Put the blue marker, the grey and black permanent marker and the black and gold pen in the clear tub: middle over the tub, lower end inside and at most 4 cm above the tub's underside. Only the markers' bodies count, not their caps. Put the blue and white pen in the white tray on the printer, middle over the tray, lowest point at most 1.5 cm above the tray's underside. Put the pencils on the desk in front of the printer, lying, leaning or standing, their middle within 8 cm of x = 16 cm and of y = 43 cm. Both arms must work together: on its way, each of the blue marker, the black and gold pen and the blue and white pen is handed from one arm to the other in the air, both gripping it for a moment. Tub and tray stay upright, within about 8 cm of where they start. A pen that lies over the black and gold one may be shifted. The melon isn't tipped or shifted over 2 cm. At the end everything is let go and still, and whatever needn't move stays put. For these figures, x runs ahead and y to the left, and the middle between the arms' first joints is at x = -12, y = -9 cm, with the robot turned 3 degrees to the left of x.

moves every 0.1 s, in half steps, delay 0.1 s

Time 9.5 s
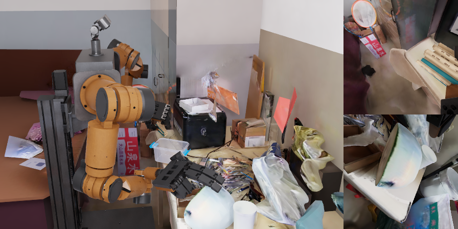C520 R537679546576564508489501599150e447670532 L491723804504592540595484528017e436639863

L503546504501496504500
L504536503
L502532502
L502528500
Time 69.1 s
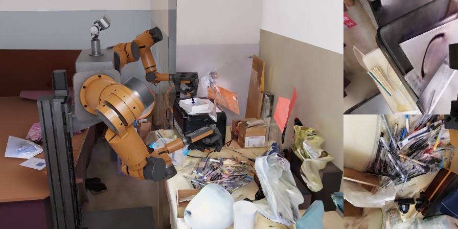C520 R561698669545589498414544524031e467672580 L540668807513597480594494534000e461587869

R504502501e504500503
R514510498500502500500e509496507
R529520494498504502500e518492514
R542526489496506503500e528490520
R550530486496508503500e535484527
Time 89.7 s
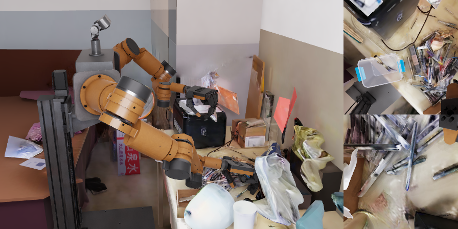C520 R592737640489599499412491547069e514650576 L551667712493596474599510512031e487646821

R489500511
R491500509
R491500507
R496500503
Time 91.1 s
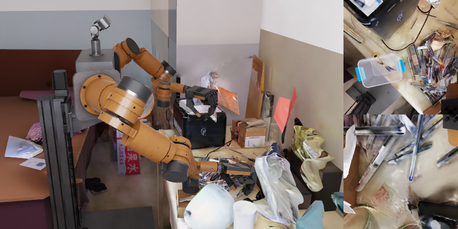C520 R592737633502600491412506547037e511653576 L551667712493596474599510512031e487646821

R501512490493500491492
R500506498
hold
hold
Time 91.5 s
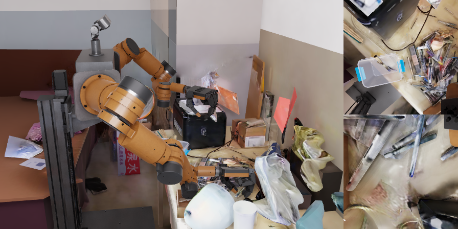C520 R592739631508599487413513547031e504657579 L551667712493596474599510512031e487646821

hold
Re528480506
Re546462522
R504496501e540458533
R504496501e527458542
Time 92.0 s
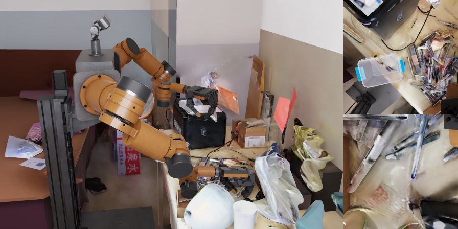C520 R591740631507599488413512547031e508652583 L551667712493596474599510512031e487646821

R504494501e514460550
R504494503e501464555
R502496502e492478543
R502496502
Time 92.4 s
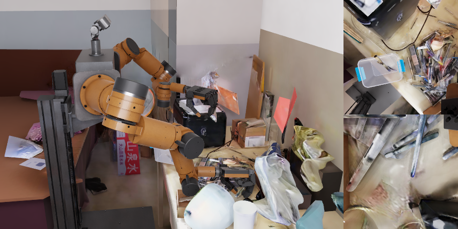C520 R592740631508599488413513547030e511645592 L551667712493596474599510512031e487646821

hold
hold
hold
R499502504499500496500
R501502508497502494500
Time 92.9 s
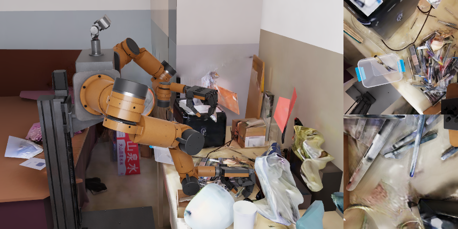C520 R592739631509599487413514547030e509645594 L551667712493596474599510512031e487646821

R499506506499502494500
R497506504e469542474
R496506501e483528476
R499506494
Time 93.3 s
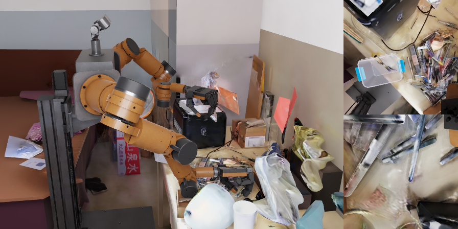C520 R592740633512598486413518547031e503653591 L551667712493596474599510512031e487646821

hold
Re490508499
Re490508499
Re492504503
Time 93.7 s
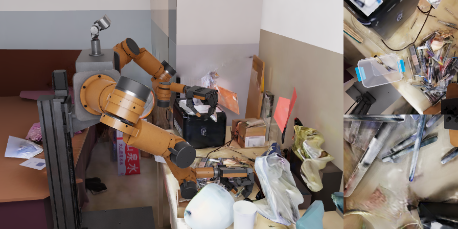C520 R592740633512598486414518547031e502654589 L551667712493596474599510512031e487646821

Re491504505
Re491504505
Re493502507
Re493502507
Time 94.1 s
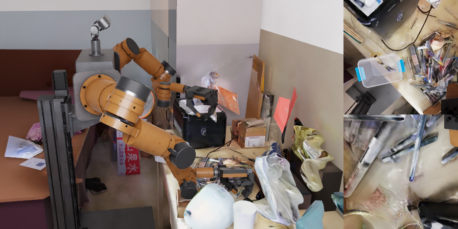C520 R592740632512598486414517547030e502654589 L551667712493596474599510512031e487646821

Re491504505
Re491504505
Re491502507
Re493502507
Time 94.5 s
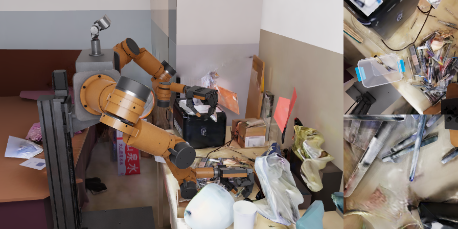C520 R592740632512598486414517547030e502654589 L551667712493596474599510512031e487646821

Re491504505
Re491504505
Re493502507
Re493502507
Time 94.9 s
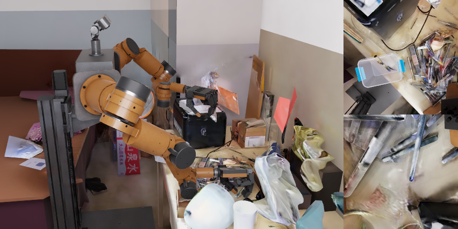C520 R592740632512598486414517547030e502654589 L551667712493596474599510512031e487646821

Re491504505
Re491504505
Re491504507
Re491502507
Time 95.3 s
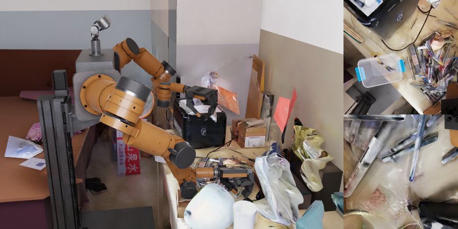C520 R592740632512598486414517547030e502655589 L551667712493596474599510512031e487646821

R500500500500500500493e486512496
R500500502500500498493e483516494
R500504498500502500487e484512500
R500502502498500500493
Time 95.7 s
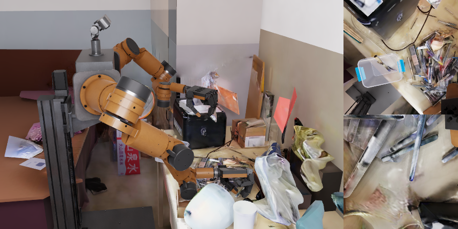C520 R592740632512598486414518548016e500656588 L551667712493596474599510512031e487646821

hold
R500504502500498500494
R500504500500498500492
R500502500
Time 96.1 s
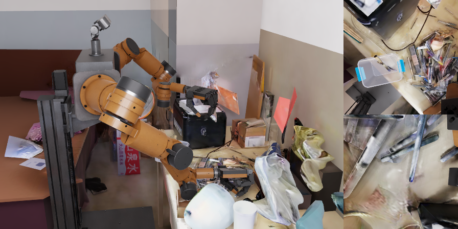C520 R592741632513598486414518547006e498658589 L551667712493596474599510512031e487646821

hold
hold
hold
hold
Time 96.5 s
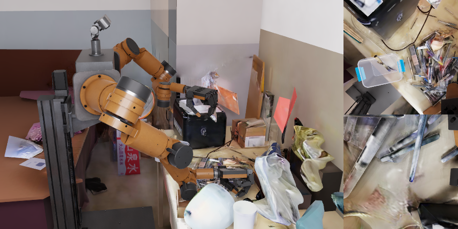C520 R592741632513598486414518547006e498658589 L551667712493596474599510512031e487646821

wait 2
R500498500
R498496500
R499496496
R497496494e474526468
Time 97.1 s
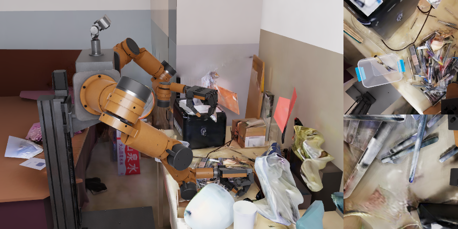C520 R592741633513598485413518547006e497658588 L551667712493596474599510512031e487646821

R493492491e433552459
R486496482
R479490487
R475484493
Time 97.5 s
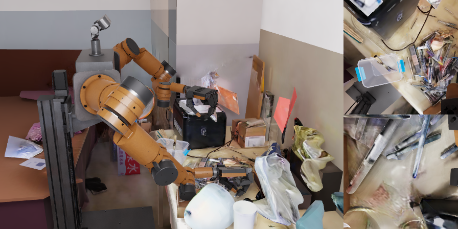C520 R590739631513598486413518547006e488665582 L551667712493596474599510512031e487646821

R469484494
R466482496
R472486498
R478490499
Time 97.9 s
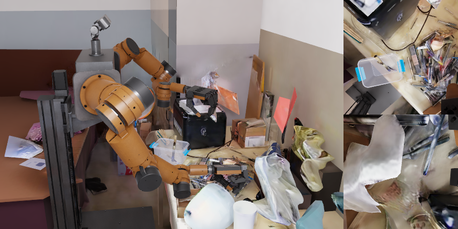C520 R584735630513598486414518547006e474669580 L551667712493596474599510512031e487646821

R488494500e489508491
Re503506492
hold
hold
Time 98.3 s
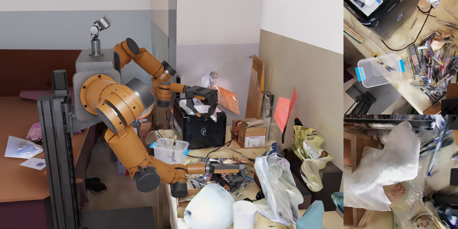C520 R582734630512598486414518547006e471670579 L551667712493596474599510512031e487646821

hold
R504492501500506498518
R508482503498512498518
R507478507498514498500
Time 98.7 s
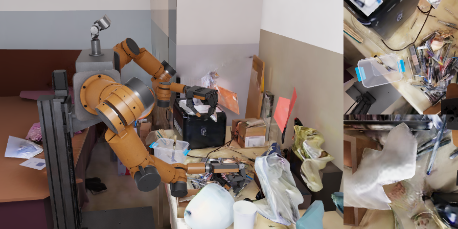C520 R582732630513598484415519550022e473669581 L551667712493596474599510512031e487646821

R509476509498516498500
R509478509498514498500
R507480509498512498500
R503490504498506500500
